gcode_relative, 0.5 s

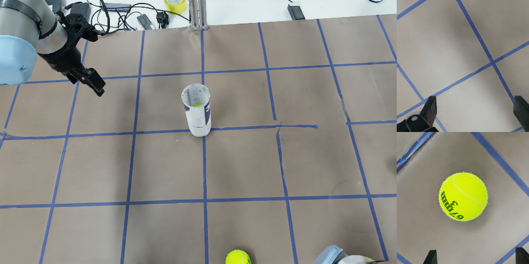R 421 -582 85, 3 10 -99, -73 68 4, 87. L 587 299 233, 0 -1 -100, -49 -87 0, 87. Camera 187 -29 799, 41 5 -91, -2 -100 -6

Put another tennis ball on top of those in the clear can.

T1 G91 G1 X-4.9 Y-5.6 Z1.5 A-0.7 B0.5 C-1.0 S87.5
T2 G91 G1 X0.0 Y0.0 Z0.0 A0.0 B0.0 C0.0 S87.6
